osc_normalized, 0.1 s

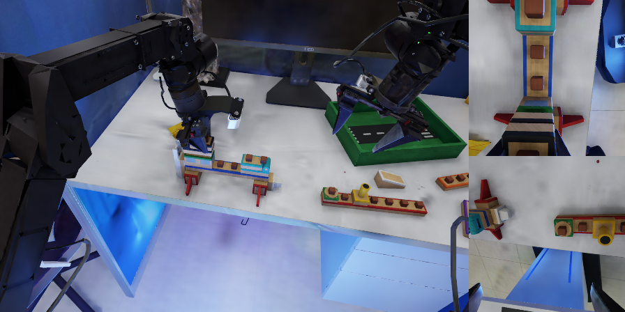R 353 -232 178, 1 31 -95, -24 -92 -30, 85. L 408 59 109, -5 -25 -97, -99 16 1, 31. Camera -57 8 536, 71 -2 -71, 0 -100 3

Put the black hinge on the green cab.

[0.000, 0.000, 0.000, 0.000, 0.000, 0.000, -0.95, 0.003, 0.003, -0.026, 0.008, 0.004, 0.000, 1.00]
